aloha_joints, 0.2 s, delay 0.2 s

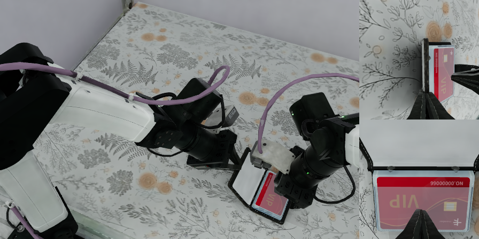R joints 38 108 73 -45 -11 -48, 277 -44 36, 1 25 -97, 100 -5 0, 0. L joints -31 90 40 0 24 -44, 285 54 60, 29 -66 -69, -5 -73 68, 3. Camera -119 -4 703, 56 26 -78, 42 -91 0
[-0.543, 1.568, 0.704, 0.006, 0.426, -0.772, 0.03, 0.665, 1.892, 1.274, -0.780, -0.185, -0.832, 0.00]

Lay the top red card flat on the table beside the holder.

[-0.478, 1.598, 0.601, 0.192, 0.553, -0.798, 0.00, 0.665, 1.892, 1.274, -0.780, -0.185, -0.832, 0.00]
